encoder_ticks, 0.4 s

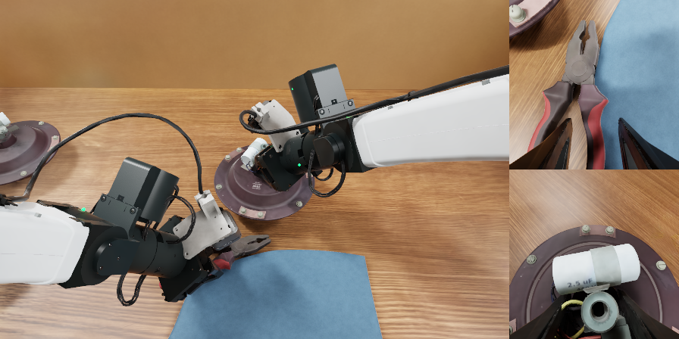R joints 25 109 64 -3 -15 -17, 415 -2 87, 47 52 -72, 75 -66 1, 39. L joints -23 86 28 -3 19 33, 251 80 32, 29 -49 -82, -87 -49 -1, 39. Camera 1 -1 531, 67 3 -74, 3 -100 -1
2337,3291,2777,2015,1872,1850,39,1783,3029,2370,2015,2268,2419,39

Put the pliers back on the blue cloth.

2337,3291,2777,2015,1872,1850,31,1786,3051,2358,2022,2266,2417,34
